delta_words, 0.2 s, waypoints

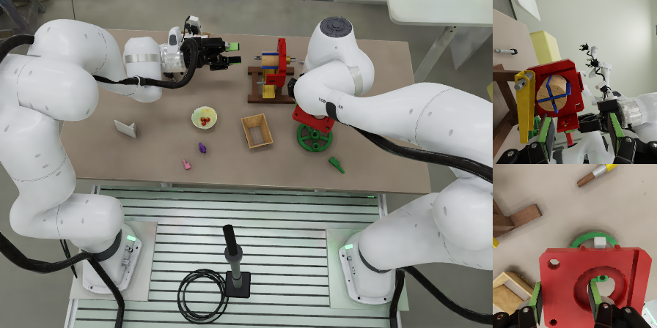R 191 946 580, -2 100 2, 90 3 -43, 57. L -15 897 739, 99 -10 1, -10 -99 -11, 69. Camera 1076, 1 92 38, 100 -1 0

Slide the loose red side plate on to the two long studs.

R left 4 up 38 away 6 tipaway 5 ccw 4 tipleft 7 close 40 L left 27 up 41 near 4 tipaway 5 cw 1 tipright 3 close 12
